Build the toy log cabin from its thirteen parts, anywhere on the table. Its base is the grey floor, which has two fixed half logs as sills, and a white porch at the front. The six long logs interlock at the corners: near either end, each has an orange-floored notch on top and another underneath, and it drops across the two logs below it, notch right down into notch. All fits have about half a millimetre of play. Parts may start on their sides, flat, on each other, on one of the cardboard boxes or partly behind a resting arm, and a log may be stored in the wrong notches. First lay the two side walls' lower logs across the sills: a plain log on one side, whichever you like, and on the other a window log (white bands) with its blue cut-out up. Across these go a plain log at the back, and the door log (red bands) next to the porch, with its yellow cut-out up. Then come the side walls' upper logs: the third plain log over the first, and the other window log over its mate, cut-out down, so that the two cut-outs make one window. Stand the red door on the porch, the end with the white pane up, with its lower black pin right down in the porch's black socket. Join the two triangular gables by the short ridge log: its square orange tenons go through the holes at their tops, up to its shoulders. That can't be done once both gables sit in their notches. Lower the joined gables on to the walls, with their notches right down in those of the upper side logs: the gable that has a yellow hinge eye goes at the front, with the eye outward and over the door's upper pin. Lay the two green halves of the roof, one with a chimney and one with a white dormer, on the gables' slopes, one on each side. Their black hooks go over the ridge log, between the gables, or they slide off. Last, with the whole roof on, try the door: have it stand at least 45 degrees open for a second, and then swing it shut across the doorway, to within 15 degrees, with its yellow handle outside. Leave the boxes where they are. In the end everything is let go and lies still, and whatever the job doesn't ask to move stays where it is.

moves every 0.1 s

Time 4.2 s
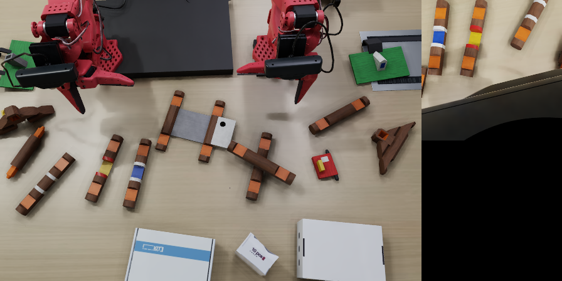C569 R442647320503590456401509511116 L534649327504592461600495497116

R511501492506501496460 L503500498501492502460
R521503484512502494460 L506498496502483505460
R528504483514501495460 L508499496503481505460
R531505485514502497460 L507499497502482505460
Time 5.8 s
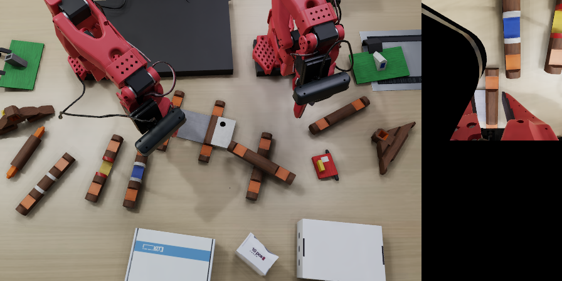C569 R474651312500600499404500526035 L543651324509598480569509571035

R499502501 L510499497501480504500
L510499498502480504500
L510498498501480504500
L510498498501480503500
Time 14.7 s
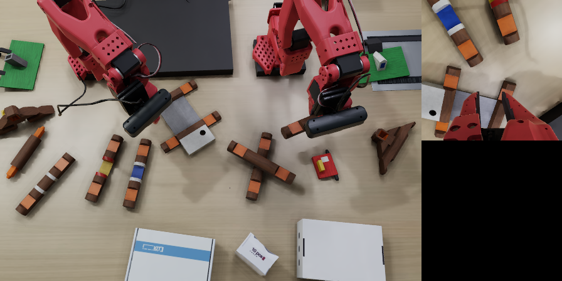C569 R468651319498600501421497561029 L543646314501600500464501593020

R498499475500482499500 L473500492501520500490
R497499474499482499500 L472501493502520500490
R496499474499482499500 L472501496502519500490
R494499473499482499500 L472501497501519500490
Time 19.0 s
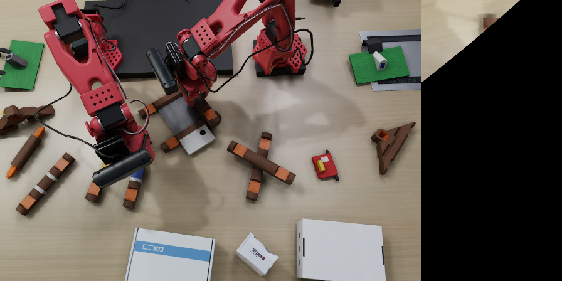C569 R464654301499600500402499517033 L490658332503600500583498556020

R500509501 L500503497
R501508501 L501503498
R500508501 L501503499500501500490
R500508501 L501503499
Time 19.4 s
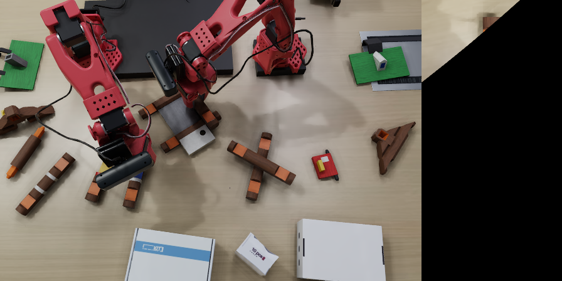C569 R464657301499600500402499517033 L490659331501600499583500555020

R500508501 L503504500501500499490
R500507501 L503504500
R500504501 L502502499
L501501499
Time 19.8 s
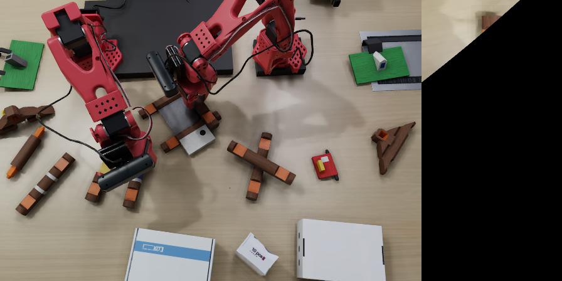C569 R464659301499600500402499517033 L490659331501600499583499555020

L502501500
L502502499
L502502499
hold
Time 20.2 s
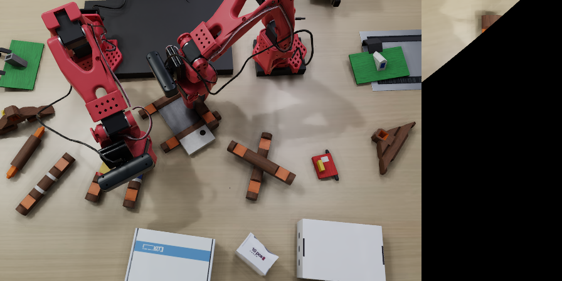C569 R464659301499600500402499517033 L490659331501600499584500555020

hold
hold
hold
R504499500500500500476 L501499502500500500514
R506499500500500500476 L501498503500500501511
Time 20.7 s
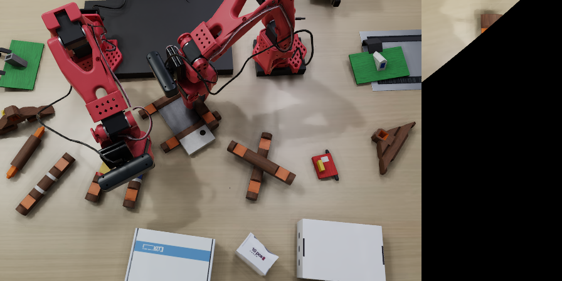C569 R464660301499600500402499518023 L490659331501600499584500555024

R504499500500500500484 L501499503500500500509
R503499500500501500492
R502499500500500500492 L499499501
R502499500499500500491 L499499501
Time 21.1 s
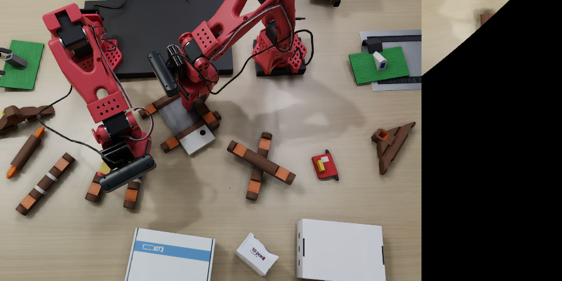C569 R464660301499600500402499519019 L490659331501600499584500555029

L499499501
L499499501
hold
L499489500
R502499500 L498478500500500501500
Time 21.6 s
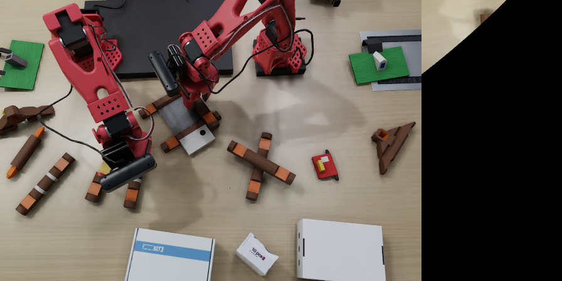C569 R465660301499600500402499519019 L492658332504600501584496555029

L498472491499498503500
L500470483498496504500
R499491499499499500490 L508479475498493503500
R500483498 L513487470498491503500
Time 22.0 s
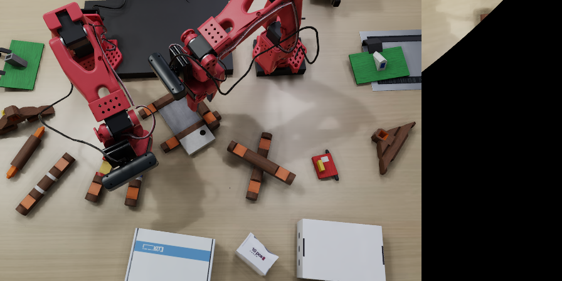C569 R465658302498600502402498518019 L495650326503600501579497561029

R501481498498499499490 L514491473499491502500
R503486504498494499490 L516492474499491502500
R504490512500489500490 L520492473499491502500
R505492514501488501490 L519493476499491501500
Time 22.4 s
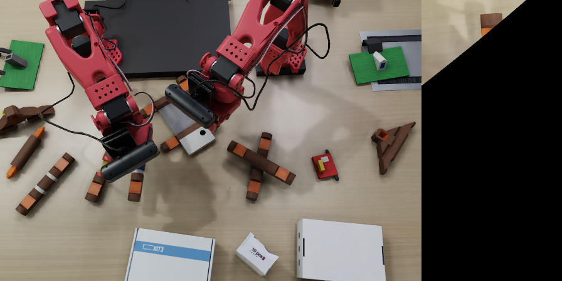C569 R467653304499600499400499509019 L503648315502600501569498572029

R504496513500488500490 L521493478498491501500
R506498513499487499490 L525493478498491501500
R505500512499488500490 L524493480498492501500
R505499511499487499490 L525493482498492501500
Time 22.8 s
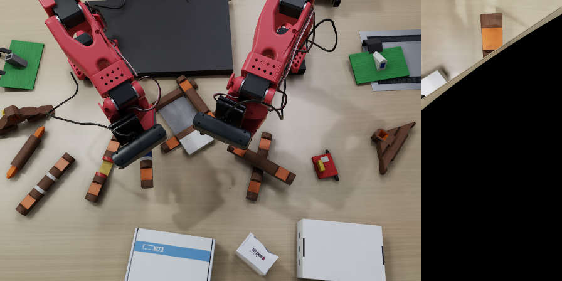C569 R468652309499600500400499492019 L513647307501600501559499580029

R504498514499487500490 L530493483498491501500
R504499513499488500490 L528493485498492501500
R503499515499485500490 L513495492499496500500
R503499518499482500490 L502496496
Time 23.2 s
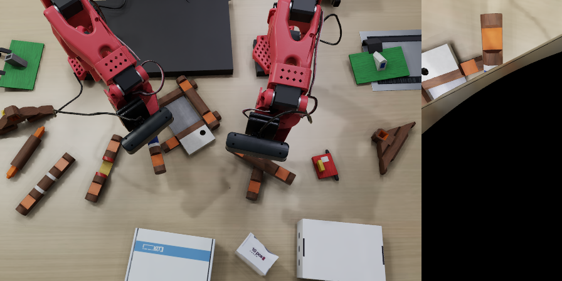C569 R470652316499600499404499473019 L521646303501600501552499586029

R503499519500481500490 L499497498
R502499519500482500490 L500496498
R501499511499489499490 L500496498
R500502509499491499490 L499497498
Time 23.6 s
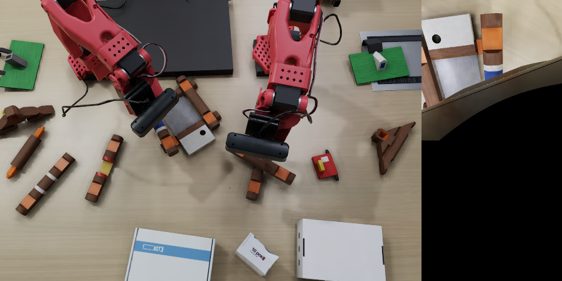C569 R470652322499600499411499454019 L521645303501600501552499586029

R500504510499490499490 L499498498
R500504510500490500490 L500498499
R500502505500494500490
R500503502500497500490
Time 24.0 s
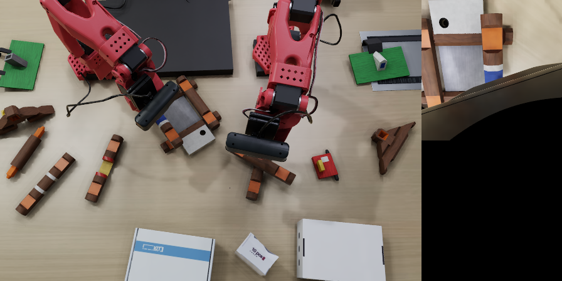C569 R470653325499600499416499446019 L521645303501600500552499586029

R500505501
R500507501
R499507501
R498507501501499501490
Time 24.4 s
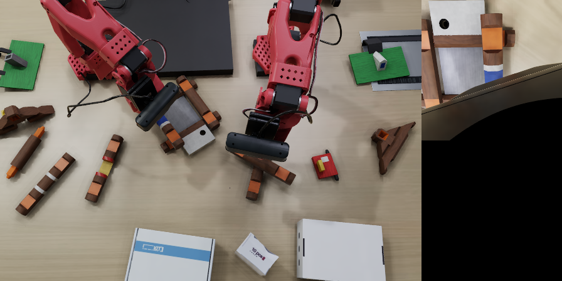C569 R471655325501600498416499445019 L521645303501600500552499586029

R499505501
R499502501
hold
hold
R498504500500501500490
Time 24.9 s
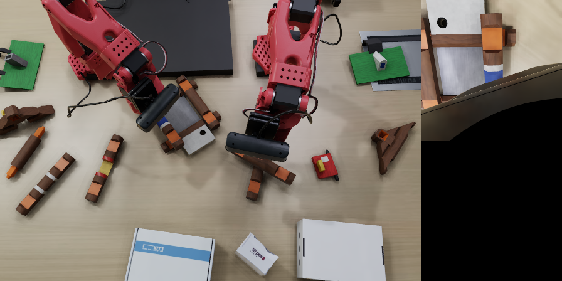C569 R470656325500600498416499445019 L521645303501600500552499586029

R496506499500504500490
R495506498500506500490
R497504499500504500490
R498502499
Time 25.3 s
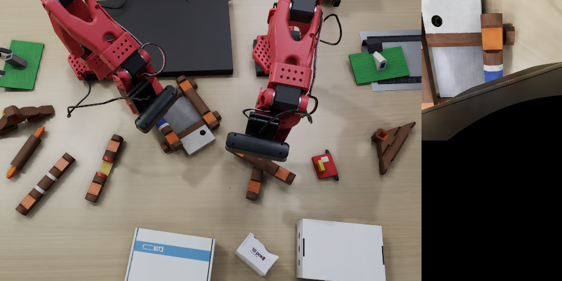C569 R470658325501600498416500446019 L521645303501600500552499586029

hold
hold
hold
R499505499 L498507494499499500505
R499508499501500501490 L497512488498499501505
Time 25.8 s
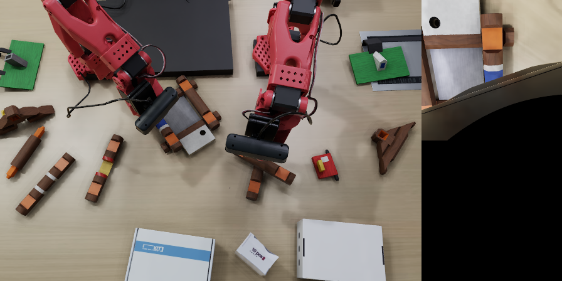C569 R470659325501600498415500447019 L521646302501600501552499586032

R499506499 L498511490
R499503499 L499510495500499500500
R498503500 L500512498
R498503500 L500512500
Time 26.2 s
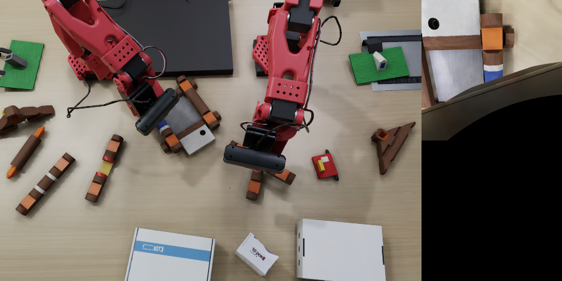C569 R470659325501600498415500447019 L520649299500600498552501586034

R498503500 L500510501501499500500
R498503500 L501511502
R498502501 L500510501
R499502500 L500511502
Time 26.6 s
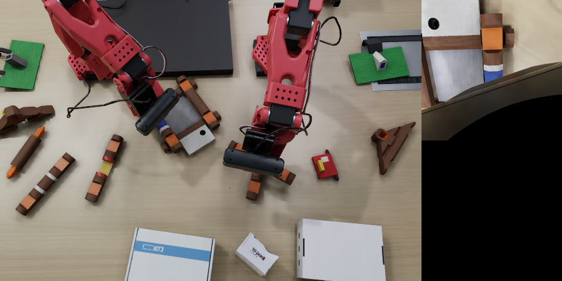C569 R470659325501600498415500447019 L520652299500600498551501586034

R499502500 L501511502
R498502500 L501509502
R498503500 L500505502
R499502500 L500504502
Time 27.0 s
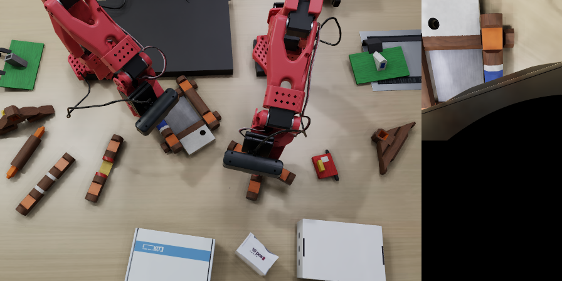C569 R470659325501600498415500447019 L520654299500600498551501586034

R499502500 L500504502
R498502500 L500503502
R498503501 L500503502
R498503500 L500503502
R498502500 L501503501
R499502500
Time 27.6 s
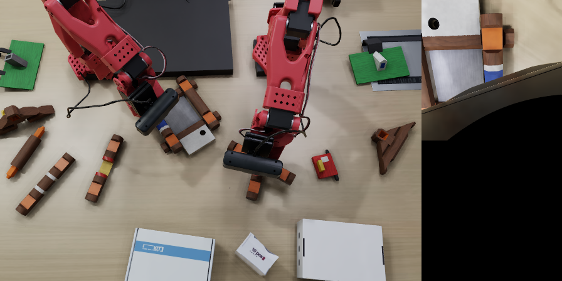C569 R470659325501600498415500447019 L520655299500600499551500586034

R499502500
R498502500
R498503501
R499502500
R498502500
R497502500501500501514 L497499498500501500476
R496501500501500501511 L495498496500501500476
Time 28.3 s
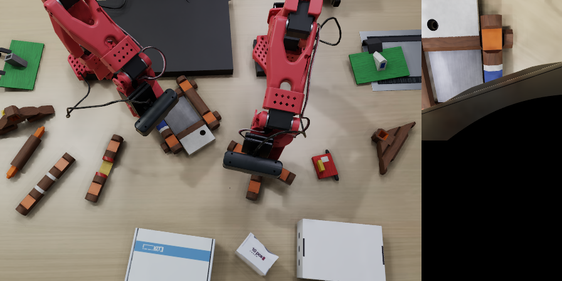C569 R470659324501600497414500449024 L520655299501600500551500586023

R496500500501500501509 L496497497500501500483
R497501502 L497498498500501500491
R498501502 L498499499500501500491
R498501503 L499499499499501500491
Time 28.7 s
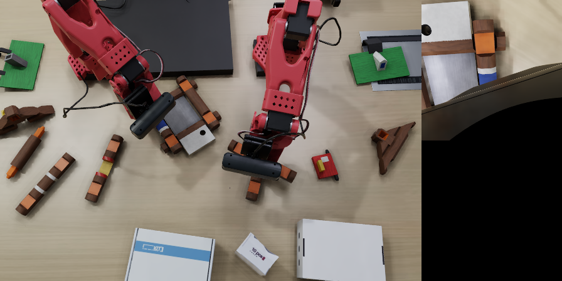C569 R469659323502600497413500450029 L520655299501600500551500586019

R498501503 L498499500
R499501502 L498499500
R499501502 L499498500
R499501502 L499499500
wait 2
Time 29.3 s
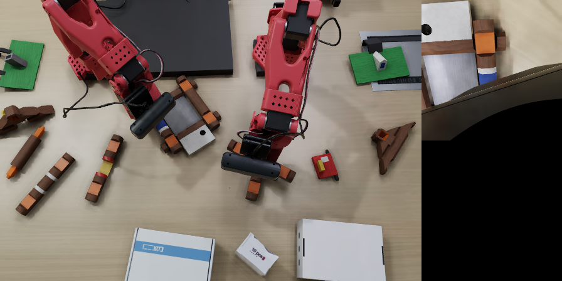C569 R469659323502600497414500450029 L520655299501600500552500586019

hold
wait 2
R500490500500500500500
R502479499499500499500
R501473493498505498500 L500488499
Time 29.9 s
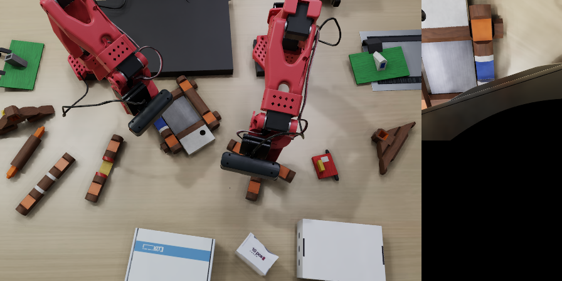C569 R467656325496600502414498449029 L520655299501600501552499585019

R501471486496510496500 L499476499499499500490
R498482482497515497500 L485478500498491501490
R494493479497519498500 L473487504499483500490
R491497478498520498500 L468495509501482500490
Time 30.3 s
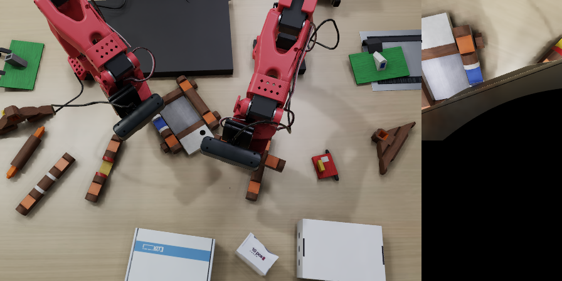C569 R465651320497600501406498466029 L512648300500600499538501593019

R490497478498520498500 L469500510500481500490
R489496478497520498500 L470502514501481500490
R488496479497520498500 L471501515500481500490
R486497480498520499500 L471501517500481500490
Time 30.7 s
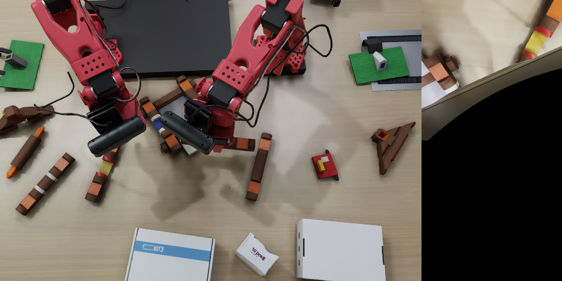C569 R460651313497600502400498491029 L499648306500600499510501599019

R485497480498520499500 L472501520501481499490
R484496481497520499500 L474501522501481499490
R483496482497520499500 L475501523500481500490
R481496483497520499500 L477501525500481500490
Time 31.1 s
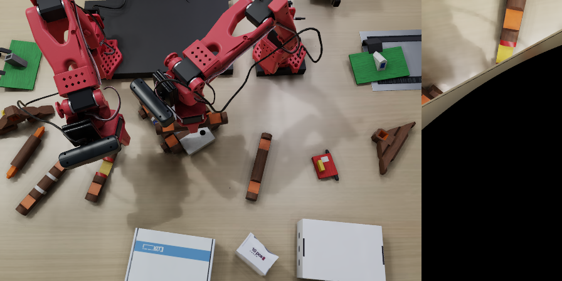C569 R453652307498600503402497518029 L487649316501600500482500598019

R480496483497520499500 L478501527500481499490
R488496488497512499500 L487500516500489499490
R496495493497505499500 L489501517500490500490
R500496495497502499500 L487501521500485500490
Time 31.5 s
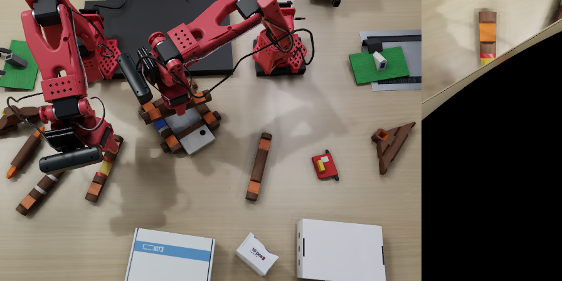C569 R449652305498600504405497530029 L481649325501600500462500592019

R500496495497502499500 L489501519500490500490
R499496495497502499500 L493503513500490500490
R499496494496502499500 L494504513500490499490
R499497496497502499500 L495505514500493499490
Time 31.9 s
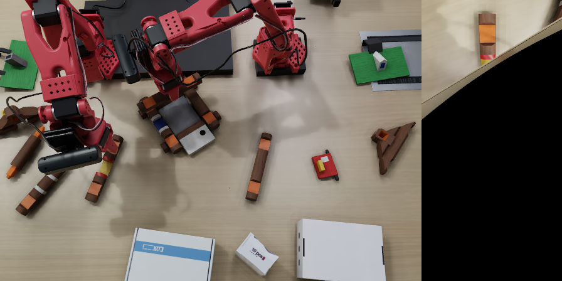C569 R449652304498600503405497531029 L478650332503600500450501587019

R500497497 L496505510500494500490
R500498498 L497504508500495500490
L498503504500496500490
L499505501
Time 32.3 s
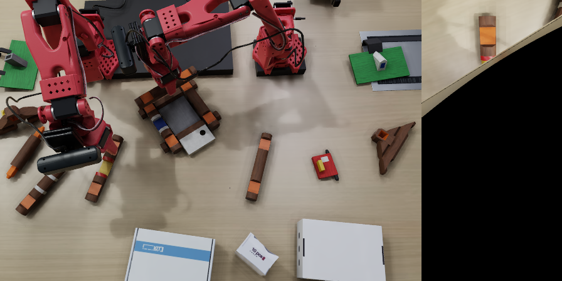C569 R449651304499600502405498531029 L476650334501600500446501584019

L500507500
L500509500
L501510501
L502508501
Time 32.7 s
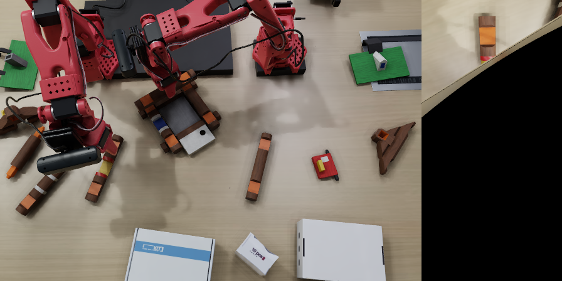C569 R449651304499600502405498532029 L476653334501600500445501584019

L501505501
L501503500
L501503500
L501502500
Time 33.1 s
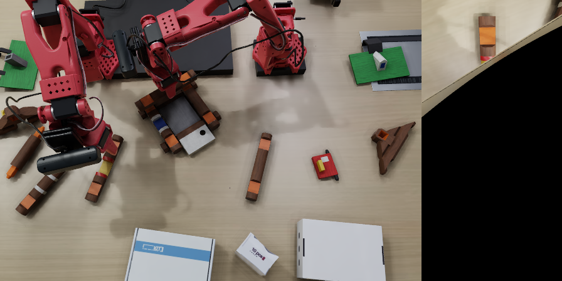C569 R449651304499600502405498532029 L476653334501600500445501584019

L501502500
hold
hold
hold
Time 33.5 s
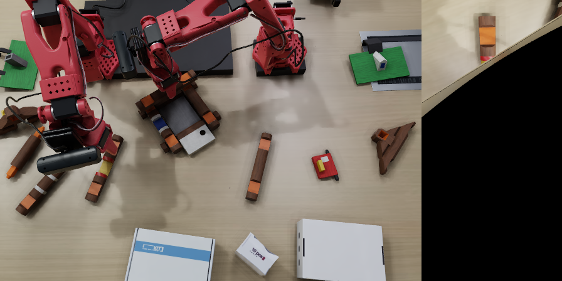C569 R449651304499600502405498532029 L476654334501600500445501583019

hold
R500508501501500500505 L501503498
R500513501500500500505 L501505497
R500514502 L501505496
R499512503 L501504497500501500490
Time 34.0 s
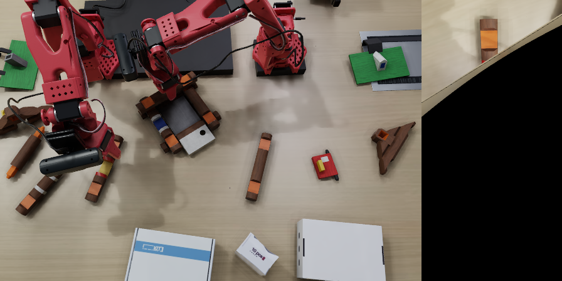C569 R449654303499600500405499532034 L476655334501600500445501583019

R499510503 L500503498
R500510502 L501503498
R500510503 L501503498
R500509502 L501503498
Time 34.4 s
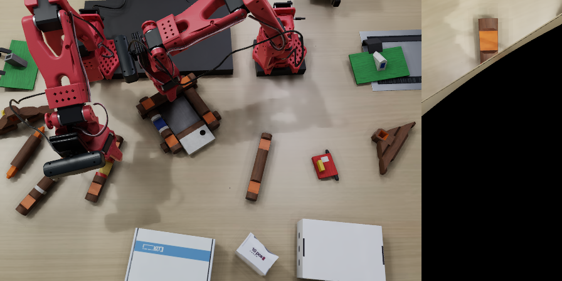C569 R449657303499600500405499532034 L476657334501600500445501583019

R500510502 L501504498
R499508503 L501503498
R499504503 L501501498
R500503502
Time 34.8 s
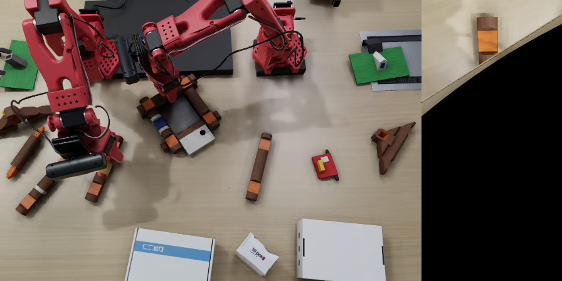C569 R449659303499600500405499532034 L476657334501600500445501583019

R500502502 L501501498
R500502502 L501501498
R500502502
hold
